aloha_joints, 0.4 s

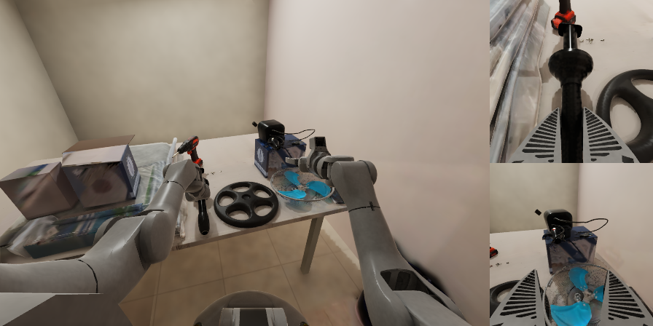R joints -67 -1 0 -103 1 -55 1, 523 -222 267, 91 2 -41, 3 -100 0, 119. L joints 46 -4 -7 -53 -11 51 19, 512 240 56, 60 10 -79, 25 -97 7, 38. Base. Camera -236 27 691, 86 0 -50, 0 -100 0
[0.794, -0.075, -0.114, -0.917, -0.198, 0.894, 0.329, 0.31, -1.164, -0.014, -0.007, -1.796, 0.012, -0.957, 0.019, 0.99, 0.000, 0.000, 0.000]

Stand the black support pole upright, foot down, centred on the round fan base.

[0.749, -0.043, 0.093, -0.932, -0.104, 1.009, 0.249, 0.00, -1.164, -0.014, -0.007, -1.796, 0.012, -0.957, 0.019, 0.99, 0.000, 0.000, 0.000]
